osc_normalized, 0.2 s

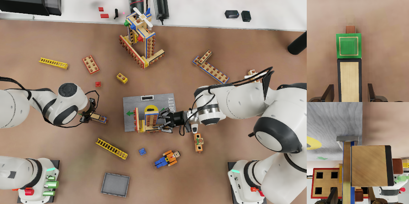R 255 -52 86, -10 93 -37, -99 -10 0, 48. L 306 302 50, -1 -1 -100, 96 -28 -1, 51. Camera -12 -4 1117, 35 -4 -93, 0 -100 4

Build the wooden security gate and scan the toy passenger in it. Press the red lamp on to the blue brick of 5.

[0.005, -0.054, 0.020, 0.000, 0.000, 0.000, -0.06, -0.004, 0.003, 0.051, 0.000, 0.000, 0.000, -0.15]
